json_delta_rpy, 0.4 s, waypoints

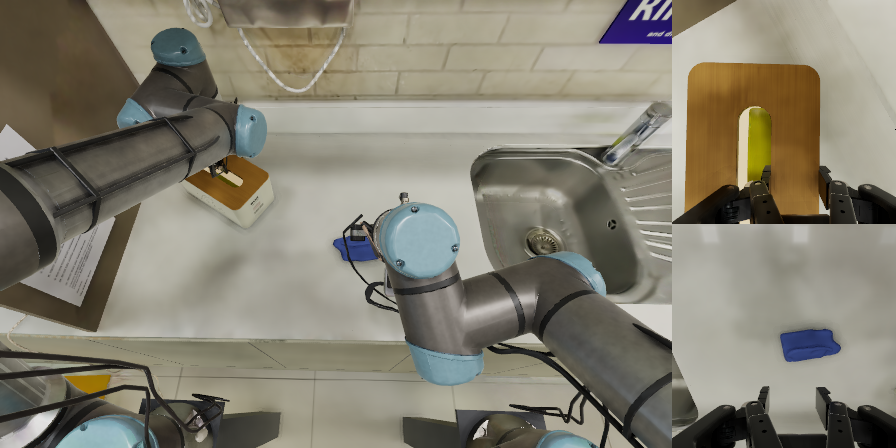R 373 -85 173, 47 -1 -88, 1 100 0, 50. L 596 275 95, 4 1 -100, 85 -52 3, 47. Camera 80 -9 755, 47 3 -88, 3 -100 -2

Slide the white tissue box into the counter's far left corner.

{"left": {"position": {"x": 29.8, "y": 23.9, "z": 1.0}, "rotation": {"roll": -0.1, "pitch": -0.2, "yaw": 9.2}, "grip": 0.08}}
